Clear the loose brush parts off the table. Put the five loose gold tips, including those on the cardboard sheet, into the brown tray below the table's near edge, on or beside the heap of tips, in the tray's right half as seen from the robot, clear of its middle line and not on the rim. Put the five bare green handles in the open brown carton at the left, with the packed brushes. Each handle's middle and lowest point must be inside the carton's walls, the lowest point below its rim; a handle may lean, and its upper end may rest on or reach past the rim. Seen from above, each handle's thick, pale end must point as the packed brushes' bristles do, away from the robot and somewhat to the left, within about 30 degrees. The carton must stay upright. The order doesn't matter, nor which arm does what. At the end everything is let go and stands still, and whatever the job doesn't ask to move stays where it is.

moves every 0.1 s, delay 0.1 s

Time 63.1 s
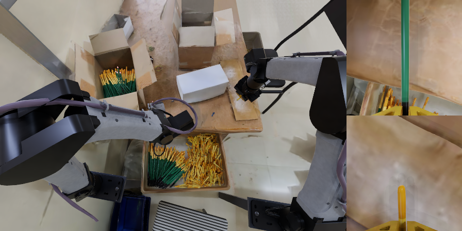C565 R570656339505598519561512422004 L473646305473581552596516525003

R468471453506457500500 L504426490517496488500
R466473455508457501500 L494432505515496488500
R466475456508457501500 L488438515514498489500
R467478455508458501500 L476448532511499492500
R467481455508458501500 L464456545508500495500
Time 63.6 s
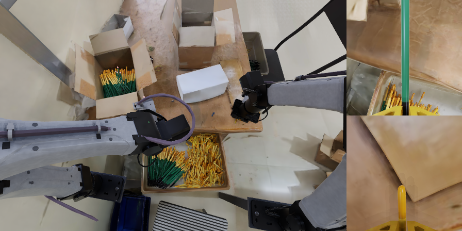C565 R559656313497599514592508463004 L469625300478578558596506529003

R467484456508458501500 L458465555505502498500
R466488457509459501500 L460471558503506499500
R466495460509459502500 L460477558501509501500
R466501461508460502500 L461481557499510502500
R468513466507460502500 L463484558499511501500
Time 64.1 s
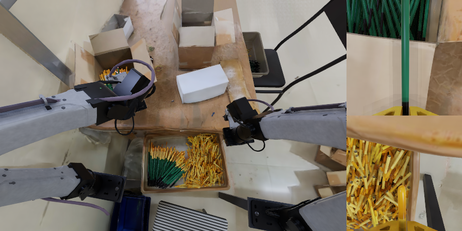C565 R548659290492599511599506516004 L450619322478579557594500535003

R468521470506460502500 L466485562499511500500
R470534472505461501500 L470487565501511499500
R473544468502461499500 L472488568503511498500
R478546469502464499500 L476494562505510499500
R481544474504466500500 L478497557505508499500
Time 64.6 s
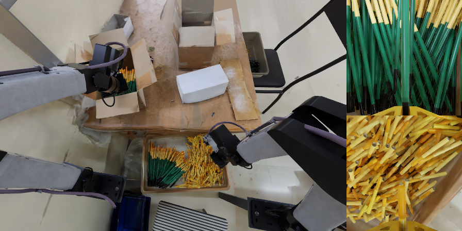C565 R536675276488599510578503563004 L433626343481584550595503531003

R487538478504473502500 L485499548506507499500
R492533481504478502500 L488499543508506499500
R496524488503486503500 L495497533509504500500
R498519494502491503500 L498495526509503501500
R497510500502496504500 L500489521509502501500
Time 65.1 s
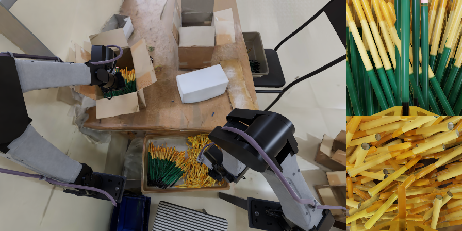C565 R535694265487599508555500583004 L427637353486586549597501526003

R494504504502498504500 L499489516508501501500
R489497509503499505500 L498487512507501501500
R487493511503499506500 L498486510506500501500
R486492511503499506500 L498486509505500501500
R487492511503499506500 L498485510505500501500
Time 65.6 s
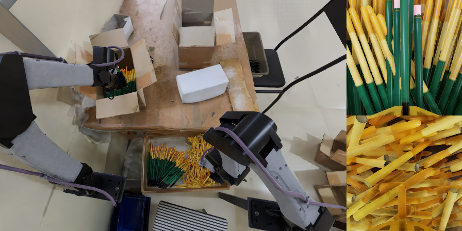C565 R537698263489599507554500584004 L427638356487585552597500525003

R487492511503499506500 L498485510505500501500
R486492511503499506500 L498485510505500501500
R488493509502499505500 L498485509505500501500
R489493509502500504500 L498486509505500501500
R490493509502500504500 L498486509505500501500
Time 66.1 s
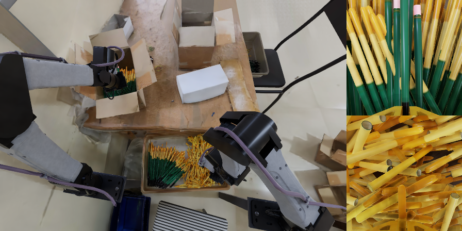C565 R536698263487599507552501585004 L427638356487584552597501524003

R492494508502500503500 L498487508504500501500
R495496505 L498488507504499500500
R498498503 L498488507504499500500
L499489506503499500500
L499492505
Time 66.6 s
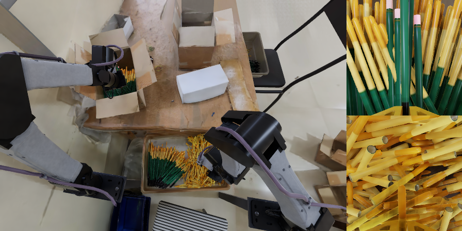C565 R533696265484598509552501585004 L427636357486583554597500524003

L500496502
hold
L500502498
L500502498
L500501498
L500501498
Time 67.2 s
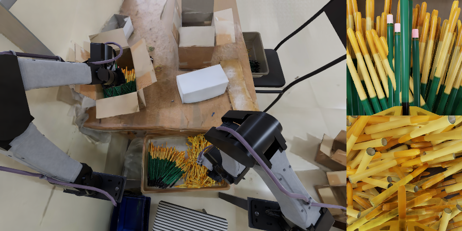C565 R533696265484598509552501585004 L427634358486582556597500524003

hold
hold
hold
R501500500501500500531 L500500500500500500532
R501500500500500500531 L500500500500500500532
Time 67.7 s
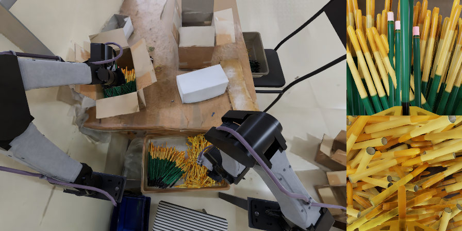C565 R533696265484598509552501585011 L427635358486582555597500524011

R502494499500500500517 L501494498500500500517
R502488499 L501488496
R503471497 L503470492
R507458494 L505456489
R508449494 L507443489503500499500
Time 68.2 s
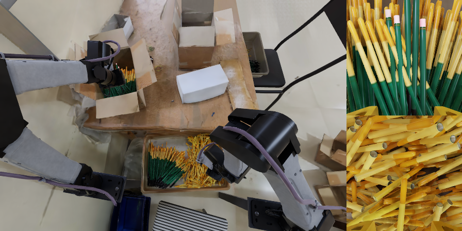C565 R533690266484598509552501585034 L426630354485584552597502525035

R506446496 L509438490505500499500
R505451497 L510445491504501499500
R504457497 L510454491
R505468496 L509465494
R505475495 L509473495
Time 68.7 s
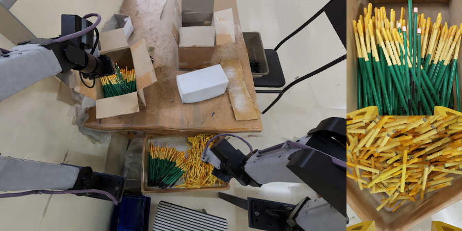C565 R535668265483598510553501585034 L427606348486583554597500525035

R505485494 L508481498
R504491495 L506488499
R504498495 L506494500
R504501495 L505498501
R504503495 L506500501
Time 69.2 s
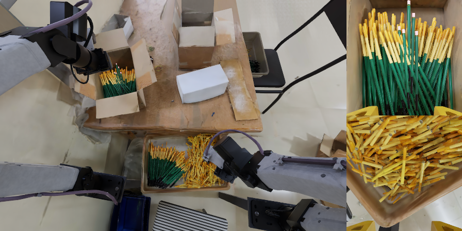C565 R536661265483598511552500585034 L428600347486582555597500525035

R504503495 L506500501
R504503495 L505500501
R503503495 L505500501
R503503495 L504500502
R503503495 L503501501
R503502496 L501502501
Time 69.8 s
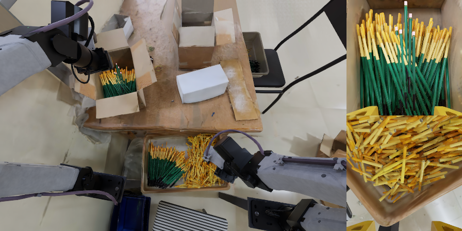C565 R536661264483598510552500585034 L429599347486582556597500524035

R502502497 L500502500
L500503500
L500502500
L500502500
L500502500
L500502500
L500502500
L500502500
L500502500
L500502500
L500502500
L500502500
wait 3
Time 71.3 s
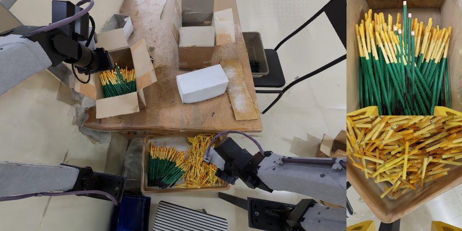C565 R537661263483598509552501585034 L429599347486582555597500524035

hold
hold
hold
hold
hold
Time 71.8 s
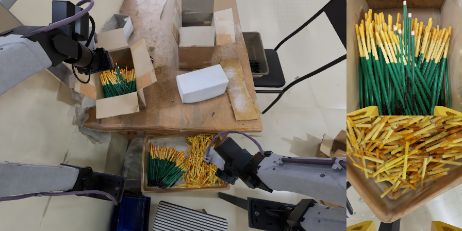C565 R537661263484598509552501585034 L429599347486582555597500524035

done
